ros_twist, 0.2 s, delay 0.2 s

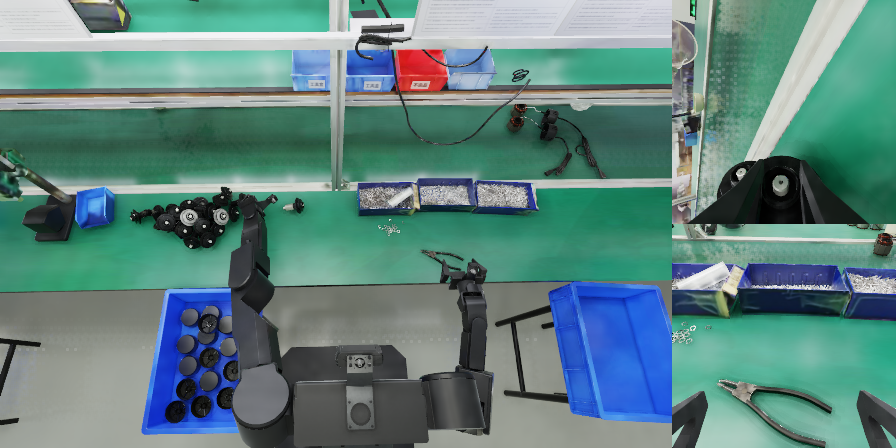R 418 -391 125, 94 0 -35, 1 -100 2, 99. L 716 378 41, 81 29 -51, -40 -37 -84, 24. Camera 65 58 1302, 39 -2 -92, -2 -100 1

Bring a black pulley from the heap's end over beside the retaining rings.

right_twist: {linear: {x: 0.000, y: 0.000, z: 0.000}, angular: {x: 0.00, y: 0.00, z: 0.00}}
right_gripper: {position: 0.099}
left_twist: {linear: {x: -0.008, y: -0.114, z: 0.103}, angular: {x: 0.03, y: 0.03, z: -0.03}}
left_gripper: {position: 0.000}
